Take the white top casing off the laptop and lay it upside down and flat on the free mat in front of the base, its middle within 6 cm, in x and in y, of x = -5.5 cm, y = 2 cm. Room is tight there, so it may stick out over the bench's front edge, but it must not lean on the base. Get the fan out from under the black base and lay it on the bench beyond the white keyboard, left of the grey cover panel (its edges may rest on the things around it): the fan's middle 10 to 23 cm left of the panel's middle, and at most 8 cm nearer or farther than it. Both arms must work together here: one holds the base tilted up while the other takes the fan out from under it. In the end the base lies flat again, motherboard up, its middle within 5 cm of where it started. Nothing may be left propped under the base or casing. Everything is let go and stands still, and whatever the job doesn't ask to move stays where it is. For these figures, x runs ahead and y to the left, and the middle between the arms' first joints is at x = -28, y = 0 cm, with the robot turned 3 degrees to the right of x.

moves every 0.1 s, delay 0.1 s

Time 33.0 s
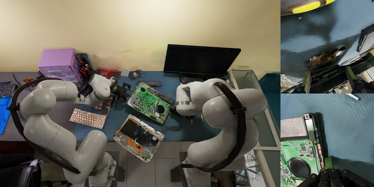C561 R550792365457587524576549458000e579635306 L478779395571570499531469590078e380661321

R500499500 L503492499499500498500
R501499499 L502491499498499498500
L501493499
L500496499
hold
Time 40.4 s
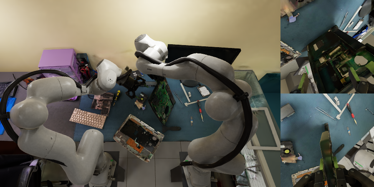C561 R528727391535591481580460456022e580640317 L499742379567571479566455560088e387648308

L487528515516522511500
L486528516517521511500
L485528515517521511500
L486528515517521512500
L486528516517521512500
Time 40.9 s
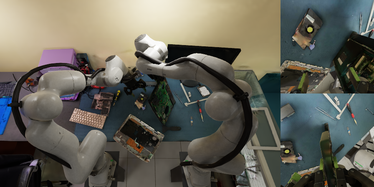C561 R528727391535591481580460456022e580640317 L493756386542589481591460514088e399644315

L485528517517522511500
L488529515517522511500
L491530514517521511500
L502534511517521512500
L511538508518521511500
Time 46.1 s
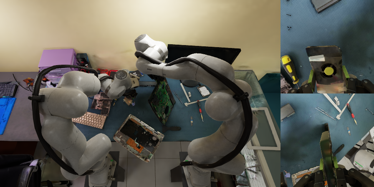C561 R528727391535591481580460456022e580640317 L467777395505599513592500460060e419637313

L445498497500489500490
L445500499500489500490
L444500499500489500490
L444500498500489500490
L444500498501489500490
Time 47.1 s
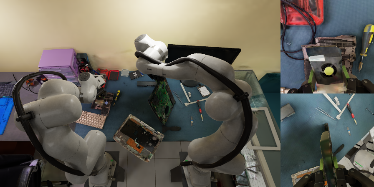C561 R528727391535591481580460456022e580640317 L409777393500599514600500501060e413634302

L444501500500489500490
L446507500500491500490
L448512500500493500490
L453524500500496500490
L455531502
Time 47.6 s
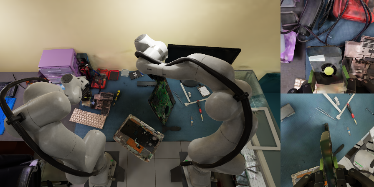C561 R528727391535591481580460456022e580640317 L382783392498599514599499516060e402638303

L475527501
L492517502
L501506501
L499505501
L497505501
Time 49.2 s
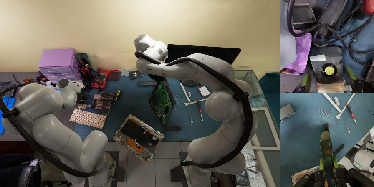C561 R528727391535591481580460456022e580640317 L376793392498599514599500516078e393644308

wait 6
R504501498501499498540 L500490499
R508502496502498496540 L500480497
R501507501503498495540 L495469494
R488512506503498496536 L490467493
R480515512503498496526 L488467494
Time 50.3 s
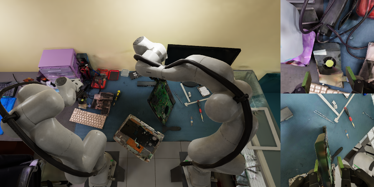C561 R527729392541590485579457457051e579641317 L374783391497599514599500516078e398639303

R489509507501499497517 L493480496
R491507506501499498508 L495479496
R489508508502498497500 L492474496
R482515510503498496500 L486464493
R488511506501499497500 L493477496
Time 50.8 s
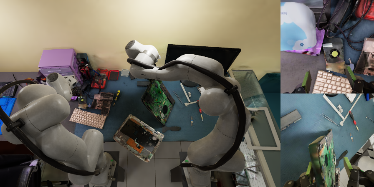C561 R520735397546588490578454457068e574647326 L368768388497599514599501516078e407634297

R489512507502498497500 L501494500
R485517511503497495500 L500503501
R476527514504496493500 L497502501
R477529513503497493500 L498500501
R482526512504497493500
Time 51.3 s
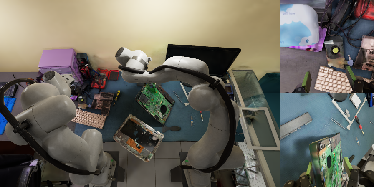C561 R511746402554584497576450459068e565657333 L369767388498599514599500516078e412632296

R483525510504497494500
R483528510504497494500
R484529509503497494500
R485530508503496493500
R486530506503496493500
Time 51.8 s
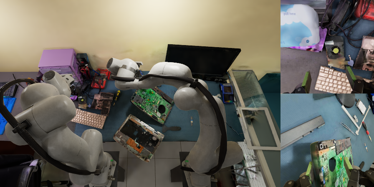C561 R502760408562578507573445460068e553669338 L368767388498599514599500516078e412633296

R488531505503496494500
R490529504503496494500
R494518502502498496500
R496515501501499497500
R497513501501498497500
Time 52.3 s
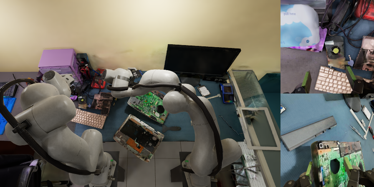C561 R498773410568572514571441461068e543681339 L368767388498599514599500516078e412633296

R496516502502497497500
R495515500502498497500
R497507499
R499504500
R499505500500499499500
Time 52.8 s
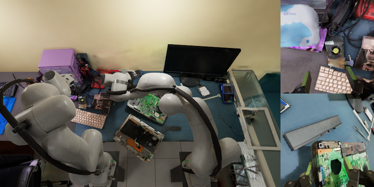C561 R496779411570569518570440461068e540685339 L368767388498599514599500516078e412633296

R498506500
R498507500501498498500
R498506499
R498506499
R498504499
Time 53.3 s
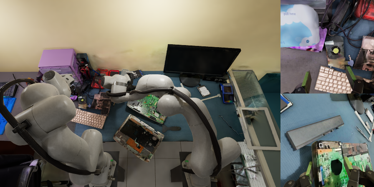C561 R496783411571568520569439462068e539687339 L368767388498599514599500516078e412633296

hold
hold
R499498499
hold
hold
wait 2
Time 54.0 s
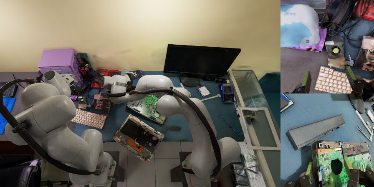C561 R495783411571568520569439462068e538689339 L368767388498599514599500516078e412633296

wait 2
R497505497501499498500
R493511495501498497500
R493513496502498497500
R495510500
R497503504
R495502505
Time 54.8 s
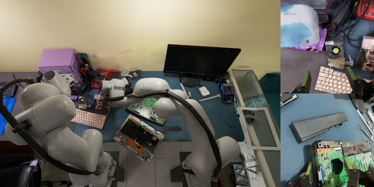C561 R493787410572565522568437462068e535692337 L368767388498599514599500516078e412633296

R494502505
R494501505
R494500505
R493500506
R493499506
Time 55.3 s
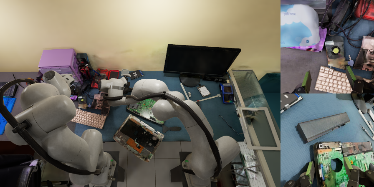C561 R490787411572565522568437462068e532695336 L368767388498599514599500516078e412633296

R492498506
R494485505
R495471505
R503456499
R512453493
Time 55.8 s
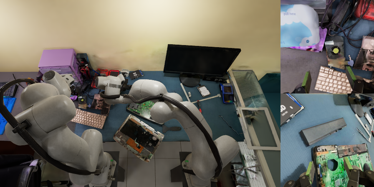C561 R488775413573565522568437462068e533691334 L368767388498599514599500516078e412633296

R526457486
R533461483
R521481488
R505497496
R496509502
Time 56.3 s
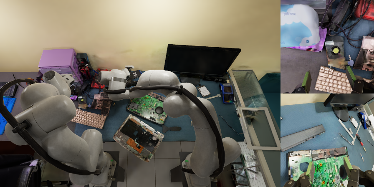C561 R498758407572565522568437462068e542671333 L368767388498599514599500516078e412633296

R497506503
R499500503
hold
hold
hold
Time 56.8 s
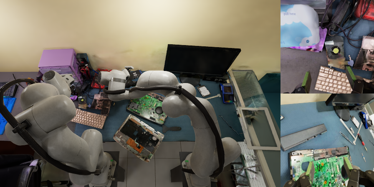C561 R498759407573565522568437462068e542672334 L368767388498599514599500516078e412633296

hold
hold
hold
hold
hold
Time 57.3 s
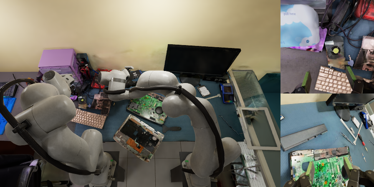C561 R497760408572565522568437462068e542672334 L368767388498599514599500516078e412633296

hold
hold
hold
hold
hold
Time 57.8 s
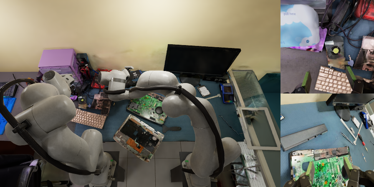C561 R497760408572565522568437462068e542672334 L368767388498599514599500516078e412633296

done
